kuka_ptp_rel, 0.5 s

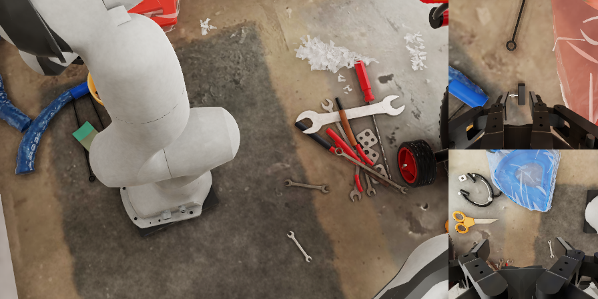R joints -1 -41 1 -154 0 112 45, 326 -211 320, -1 -2 -100, -100 0 1, 85. L joints 79 10 22 -153 -15 161 -69, -96 609 59, 2 0 -100, 66 75 1, 28. Camera 16 -5 1072, 10 23 -97, 92 -40 0

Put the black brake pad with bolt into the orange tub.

L: PTP_REL {A1 2.30, A2 2.64, A3 -2.86, A4 0.70, A5 -3.17, A6 2.04, A7 2.66}
L: GRIP(27.6)
